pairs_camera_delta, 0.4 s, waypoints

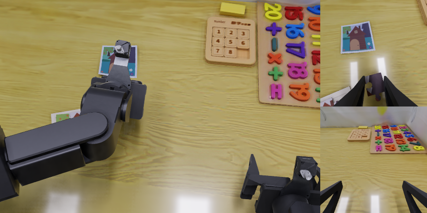R 218 103 723, 6 -64 77, 100 8 -1, 100. L -70 -32 820, 11 -19 98, 98 16 -8, 30. Camera 760, 0 -49 -87

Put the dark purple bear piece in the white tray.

R: grip=+1 | L: position x=-46 y=+20 z=-5 rotation rx=-0.2 ry=-1.3 rz=-3.0 grip=-7
